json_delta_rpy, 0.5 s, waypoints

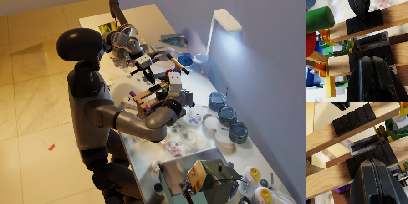R 265 -32 167, -13 74 -66, 96 -6 -26, 0. L 245 38 184, 25 -69 -68, -96 -11 -25, 0. Camera -43 -771 1028, 22 63 -75, 94 -33 0

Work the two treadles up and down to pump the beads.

{"right": {"position": {"x": -1.0, "y": -1.2, "z": -14.6}, "rotation": {"roll": -0.6, "pitch": 0.0, "yaw": 0.5}}, "left": {"position": {"x": 0.6, "y": -0.6, "z": 3.2}, "rotation": {"roll": -0.5, "pitch": -0.3, "yaw": 0.1}}}
